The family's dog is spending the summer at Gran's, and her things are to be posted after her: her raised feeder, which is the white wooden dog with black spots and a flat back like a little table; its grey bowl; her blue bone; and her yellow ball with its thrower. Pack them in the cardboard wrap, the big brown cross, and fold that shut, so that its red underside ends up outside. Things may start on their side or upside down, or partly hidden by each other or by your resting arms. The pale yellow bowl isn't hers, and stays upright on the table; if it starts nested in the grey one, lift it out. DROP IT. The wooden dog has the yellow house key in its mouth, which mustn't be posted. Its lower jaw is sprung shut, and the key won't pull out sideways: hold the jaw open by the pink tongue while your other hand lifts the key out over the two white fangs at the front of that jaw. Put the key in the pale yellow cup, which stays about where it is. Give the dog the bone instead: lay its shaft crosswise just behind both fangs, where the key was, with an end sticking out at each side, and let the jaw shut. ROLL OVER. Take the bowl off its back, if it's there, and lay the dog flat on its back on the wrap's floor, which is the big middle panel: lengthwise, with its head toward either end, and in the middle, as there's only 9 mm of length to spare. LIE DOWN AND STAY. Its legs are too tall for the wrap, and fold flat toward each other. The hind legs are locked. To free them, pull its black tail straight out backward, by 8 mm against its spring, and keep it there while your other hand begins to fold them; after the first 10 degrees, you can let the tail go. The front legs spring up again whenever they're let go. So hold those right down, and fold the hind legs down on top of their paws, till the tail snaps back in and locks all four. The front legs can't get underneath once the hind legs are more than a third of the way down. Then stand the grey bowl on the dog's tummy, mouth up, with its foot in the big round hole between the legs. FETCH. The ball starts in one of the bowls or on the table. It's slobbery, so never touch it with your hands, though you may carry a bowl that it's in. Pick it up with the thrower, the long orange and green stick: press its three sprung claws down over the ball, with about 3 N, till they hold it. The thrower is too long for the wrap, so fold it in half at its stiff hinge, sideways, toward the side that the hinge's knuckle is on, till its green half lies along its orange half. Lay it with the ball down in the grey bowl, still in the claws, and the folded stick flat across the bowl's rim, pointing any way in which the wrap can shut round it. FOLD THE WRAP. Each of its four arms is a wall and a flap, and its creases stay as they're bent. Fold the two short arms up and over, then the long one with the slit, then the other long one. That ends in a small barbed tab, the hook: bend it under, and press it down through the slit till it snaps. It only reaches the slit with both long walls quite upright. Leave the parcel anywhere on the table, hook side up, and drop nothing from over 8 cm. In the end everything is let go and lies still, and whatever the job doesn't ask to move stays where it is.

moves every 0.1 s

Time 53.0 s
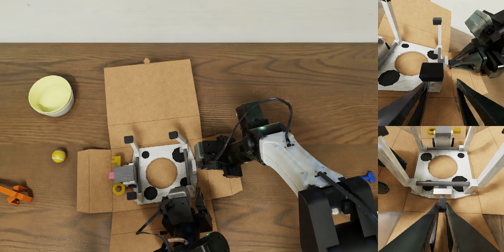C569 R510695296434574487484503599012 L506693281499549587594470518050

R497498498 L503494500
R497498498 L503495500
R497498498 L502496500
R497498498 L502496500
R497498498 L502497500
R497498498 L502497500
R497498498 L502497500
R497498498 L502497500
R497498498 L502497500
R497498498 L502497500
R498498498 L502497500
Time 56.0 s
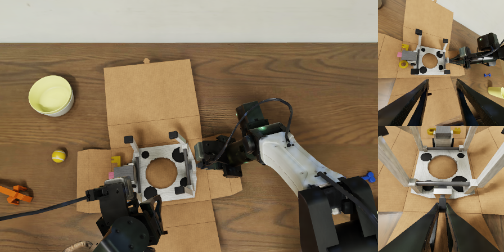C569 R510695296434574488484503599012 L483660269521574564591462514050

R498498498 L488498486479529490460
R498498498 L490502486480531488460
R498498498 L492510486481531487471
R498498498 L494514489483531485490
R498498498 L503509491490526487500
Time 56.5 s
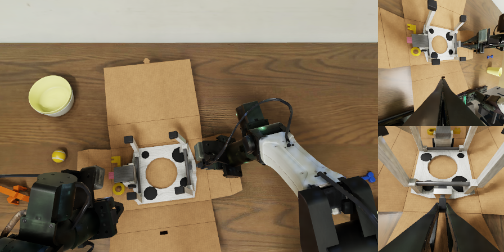C569 R510695296434574488484503599012 L470667263537587532591459509000

R498498498 L504509495494524486500
R498498498 L500514496494521486500
R498498498 L495519498492518488500
R498498498 L497525499492517488500
R498498498 L498528499493516488500
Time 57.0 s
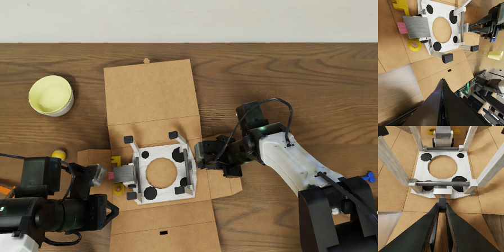C569 R509695296434574488484503599012 L466676261549587510587451499000

R498498498 L498532498492514489500
R498498498 L500524496494511490500
R498498498 L502519502496508491500
R498498498 L503516508497506491500
R498498498 L503516512497504492500
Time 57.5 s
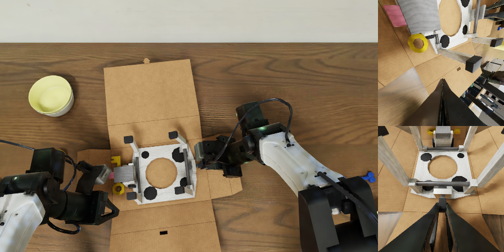C569 R509695296434574488484503599012 L463686261553585497585447495000

R498498498 L502511515498502492500
R498498498 L502503515501501493500
R498498498 L506500515502500493500
R499498498 L509499513502500494500
R499498498 L510499513501500494500
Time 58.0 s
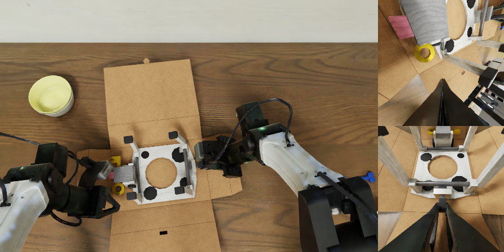C569 R509695296434574488484502599012 L462691264554584494584446493000

R499498498 L511499512499499493500
R499498498 L512499512499499493500
R499498498 L513500512499498493500
R499499498 L512498510499498494500
R499498499 L511497507498498494500
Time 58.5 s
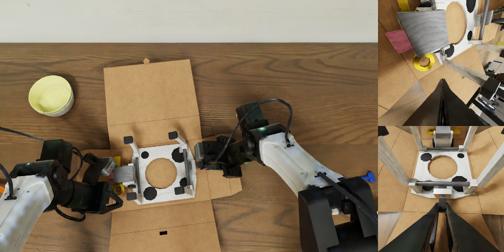C569 R509695296433574488484502599012 L464692266554584495584446492000

R499498499 L509496506499498494500
L508496506499498494500
L508496505499499494500
L508496505499499494500
L508496505499499494500
L508496505499499494500
L508496505499499494500
L508496505499499494500
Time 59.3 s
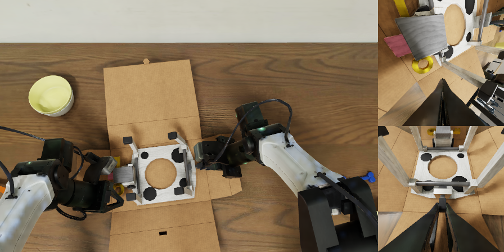C569 R509695296434574488484502599012 L464692267555584495583445493000

L507496504499499494500
L505497502499499496500
L503498501
L502499500
hold
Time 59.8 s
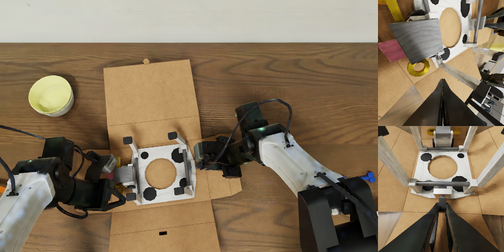C569 R509695296434574488484502599012 L466691268558582495581442493000

hold
L508500501
L515500501
L519499501
L520498500499499498500
L519497499498498498500
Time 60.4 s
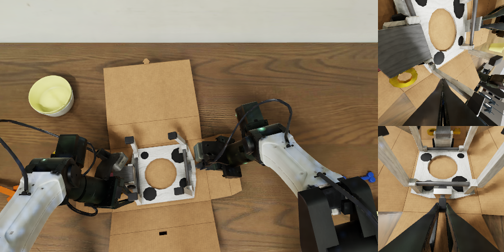C569 R509695296434574488484502599012 L472692269558582495581442492000

L520497499498498498500
L520499498
L519500497
L515501496
L510501494498499498500
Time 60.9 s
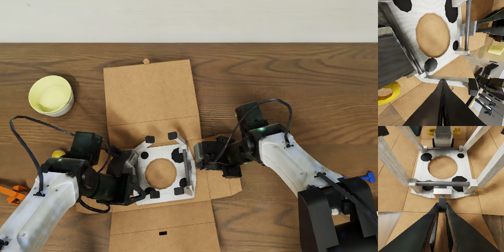C569 R509695296434574488484502599012 L478692271558582496581442492000

L508504492497499499500
L508506492
L508508491
L507510491497499500500
L506510490496499500500
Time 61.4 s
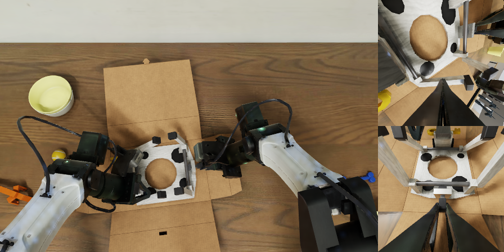C569 R509695296434574488484502599012 L481692272558581497581442491000

L504509490496500500500
L501508490496500500500
L500508490496500500500
L500508490496500500500
L500508490496500500500
L500508490496500500500
L500508490496500500500
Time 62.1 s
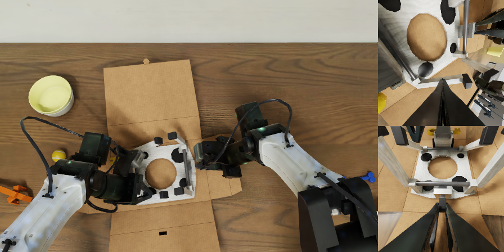C569 R509695296434574488484502599012 L482693272558581497581442492000

L500507490497500500500
L499505493
L499502496
hold
hold
L500506499499500502500
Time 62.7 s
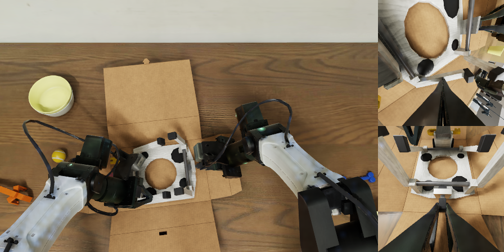C569 R509695296434574488484502599012 L482694270559581495581441494000

L501512499
L501516498499500503500
L499516497498500504500
L497514497498499504500
L496511498499499504500
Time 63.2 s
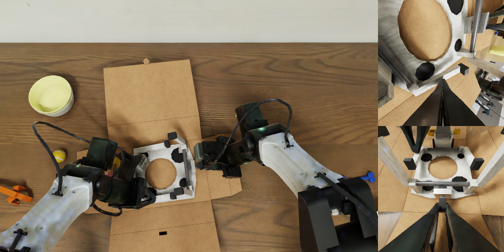C569 R509695296434574488484502599012 L483698270559581494581441493000

L495511498498499505500
L494513498498499505500
L493515497498499506500
L493514498499499506500
L492511498499499506500
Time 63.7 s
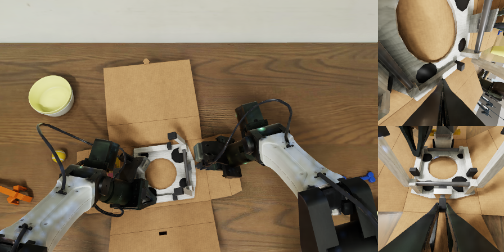C569 R509695296434574488484502599012 L484700269559581493581441495000

L492510498499499506500
L492509498499499506500
L492509498499500506500
L492509498499500506500
L492509498499500506500
L492509498499500506500
L492509498499499506500
L492509498499499506500
L492509498499500506500
L492509498499500506500
L492509498500500506500
L492509498500500506500
R500500500499500500522 L494508497499499508500
R500500500500500500522 L495507497498499509500
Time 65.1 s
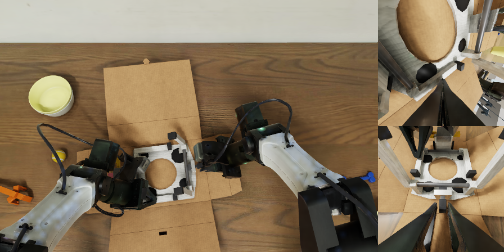C569 R509695295432572487484502599027 L484700269558581493581441496000

R501501502500500499513 L495507497498500509500
R502503502 L495506498499500508500
R508493504501500497500 L493506499500500508500
R513482505502500496500 L493506500500500508500
R514473504504499496500 L493506500500500508500
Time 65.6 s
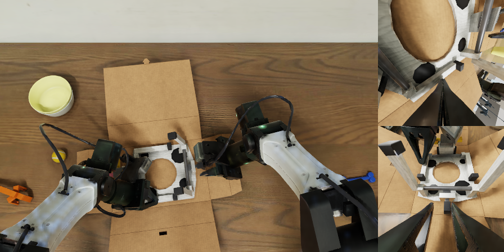C569 R509691293432571483482507598033 L485700269558581492581442496000

R514468503506497496500 L493506500500500508500
R506476491507494494476 L493506500500500507500
R498487482507491493476 L492506500500500507500
R495496477505490491488 L492506500501501507500
R498506480503492491500 L492506500501501507500
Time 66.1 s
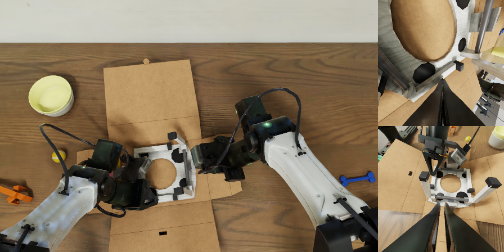C569 R507678289433572482475502597009 L485700269558581492581442497000

R502511482502494490500 L492506500500500507500
R505513482501495489500 L493506500500500507500
R504512481501495489500 L493506500500500507500
R505511484502495490500 L492506500501501507500
R507512487501496490500 L492506500501501507500
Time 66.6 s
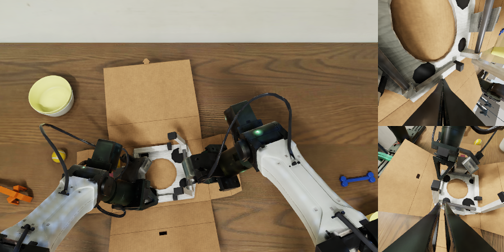C569 R504676282437575478467501595009 L485700269558581492581442497000

R507513489501497491500 L492506500501501507500
R507514490501497491500 L493506500500500507500
R507513489501497491500 L493506500500500507500
R507513489501497491500 L492506500500500507500
R508513491501497491500 L493506500500500507500
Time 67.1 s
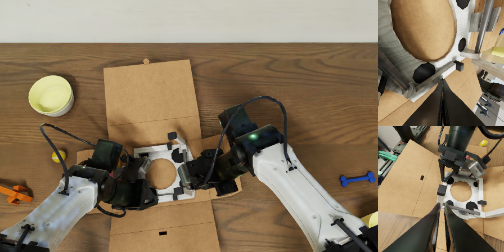C569 R502676279439576476464501593009 L485700269558581492581442497000

R509514494501498491500 L493506500501500507500
R510514497501499492500 L492506500500500507500
R511514498502499492500 L492506500500500507500
R510514498502499493500 L493506500500500507500
R510514498501499493500 L493506500501500507500
R510514498501500492500 L493506500500500507500
R510514498501500493500 L492506500500500507500
R510514498501500493500 L493506500500500507500
R510514498501500492500 L493506500500500507500
R510514498501500492500 L493506500500500507500
R510514498501500493500 L492506500500500507500
R510514498501500493500 L493506500500500507500
R510514497500500493500 L493506500500500507500
R510514498500500493500 L493506500500500507500
R510514498500500493500 L493506500500500506500
R510514499501500493500 L492506500500500506500
R510514499501500493500 L492506500500500506500
R510514498501500493500 L493506500500500506500
R510514498500500493500 L493506500500500506500
R510514498500500493500 L492506500500500506500
R510514499501500493500 L493506500500500506500
R513518499501500490500 L493506500500500506500
R516522498501499488500 L492506500500500506500
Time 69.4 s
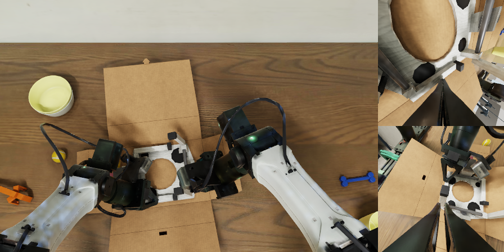C569 R502676277441577475463502593009 L485700269557582492582443497000

R517525498502499487500 L493506500500500506500
R516523498501499488500 L493506500500500506500
R514521497501499489500 L493506500500500506500
R512519498501499491500 L492506500500500506500
R507512498500500495500 L493506500500500506500
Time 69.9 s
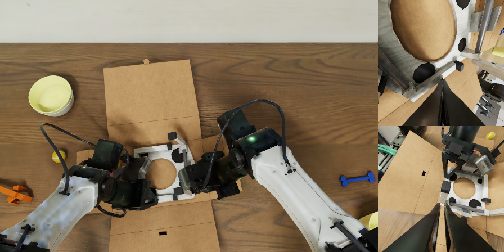C569 R504678277444579476463502593009 L485700269557582492582443497000

R503506498499500498500 L493506500500500506500
R503506498 L493506500500500506500
R504506499 L493506500500500506500
R505507500500500497500 L493506500500500506500
R505508500500500496500 L493506500500500506500
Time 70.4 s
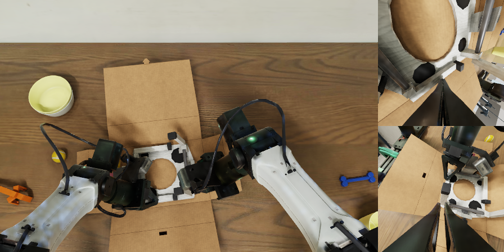C569 R503677277443578475463502593009 L485700269557582492582443497000

R506509500501500496500 L493506500500500506500
R506509500501500496500 L492506500500500506500
R506509500500500496500 L493506500500500506500
R506509499500500495500 L493506500500500506500
R506509500500500495500 L493506500500500506500
R506509500501500495500 L493506500500500506500
R506509501501500496500 L493506500500500506500
R506509500501500495500 L493506500500500506500
R507509500500500495500 L493506500500500506500
R499511499500500496500 L492506500500500506500
R491514499501500496500 L492506500500500506500
R485515497500500496500 L493506500500500506500
R484518495498501495500 L493506500500500506500
R486522496497502494500 L493506500500500506500
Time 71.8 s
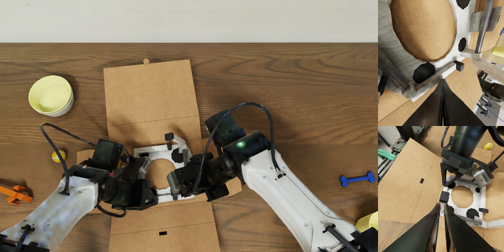C569 R496677276441578476460498592009 L485700269557582492582443497000

R487527496497503493500 L493506500500500506500
R489533497496503492500 L493506500500500506500
R493538496495503491500 L493506500500500506500
R500538496495503491500 L492506500500500506500
R504538497495503490500 L493506500500500506500
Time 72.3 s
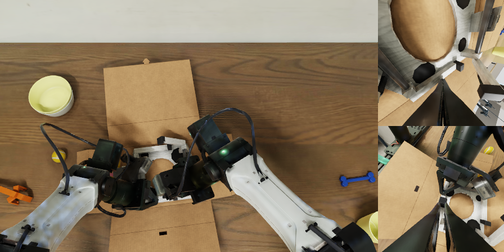C569 R489680275440577476460498592009 L485700269557582492582443497000

R505537498496503490500 L493506500500500506500
R505538498497503490500 L493506500500500506500
R507535498497503490500 L493506500500500506500
R509535498497503490500 L493506500500500506500
R510535499497502490500 L493506500500500506500
